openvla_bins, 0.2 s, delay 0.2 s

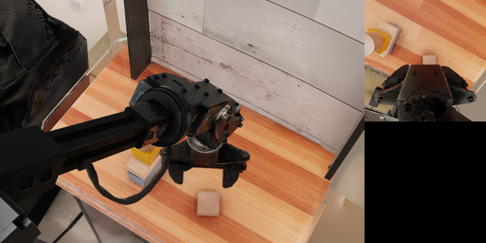R 26 64 587, 1 49 87, 100 5 -5, 52. Camera 631, 0 -50 -86

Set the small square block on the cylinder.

130 135 136 127 127 126 239
